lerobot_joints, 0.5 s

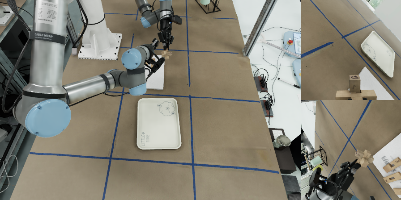R joints 42 -97 109 -1 116 133, 373 -287 254, 24 82 -52, -57 -31 -76, 46. L joints -29 -141 -60 -172 -113 -54, 444 -125 120, 6 -82 -57, -67 -45 59, 20. Camera 409 -1138 998, -4 57 -82, 100 6 0
{"right_j1.pos": 41.7, "right_j2.pos": -96.8, "right_j3.pos": 108.9, "right_j4.pos": -0.9, "right_j5.pos": 115.9, "right_j6.pos": 132.8, "right_grip.pos": 52, "left_j1.pos": -28.8, "left_j2.pos": -140.7, "left_j3.pos": -59.8, "left_j4.pos": -171.7, "left_j5.pos": -113.0, "left_j6.pos": -54.0, "left_grip.pos": 22}

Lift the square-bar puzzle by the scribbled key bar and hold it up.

{"right_j1.pos": 39.8, "right_j2.pos": -88.0, "right_j3.pos": 107.4, "right_j4.pos": -11.8, "right_j5.pos": 116.9, "right_j6.pos": 177.0, "right_grip.pos": 52, "left_j1.pos": -30.3, "left_j2.pos": -138.8, "left_j3.pos": -57.8, "left_j4.pos": -185.7, "left_j5.pos": -117.4, "left_j6.pos": -9.5, "left_grip.pos": 0}
